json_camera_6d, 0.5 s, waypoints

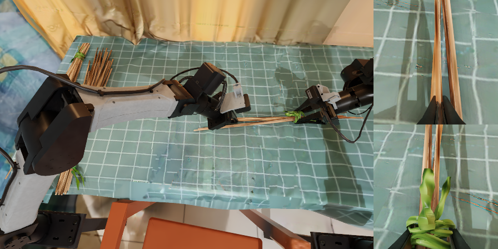R 344 -23 580, -74 35 58, -7 -89 45, 29. L 149 -17 591, 78 28 56, 2 88 -47, 4. Camera 557, -3 -44 -90
{"right": {"position": [0.344, -0.023, 0.580], "rotation": [-0.669, -0.291, -0.684, -0.069, -0.892, 0.447], "gripper": 0.029}, "left": {"position": [0.149, -0.017, 0.591], "rotation": [0.631, -0.375, -0.679, 0.019, 0.882, -0.470], "gripper": 0.004}}

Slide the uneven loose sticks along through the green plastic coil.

{"right": {"position": [0.344, -0.023, 0.580], "rotation": [-0.668, -0.292, -0.684, -0.069, -0.891, 0.448], "gripper": 0.018}, "left": {"position": [0.143, -0.020, 0.585], "rotation": [0.636, -0.366, -0.679, 0.027, 0.890, -0.455], "gripper": 0.000}}
